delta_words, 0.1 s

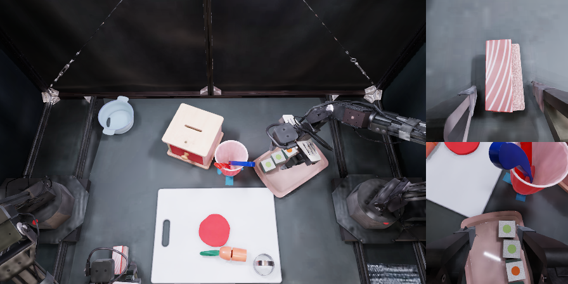R 176 812 353, -48 85 -22, -40 1 91, 50. L -277 922 67, -6 70 71, 100 0 8, 59. Camera 937, -1 89 45, 100 2 0

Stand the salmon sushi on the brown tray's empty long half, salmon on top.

R right 11 up 28 near 23 tipnear 1 tipleft 2 open 1 L down 1 away 1 tipaway 0 open 1
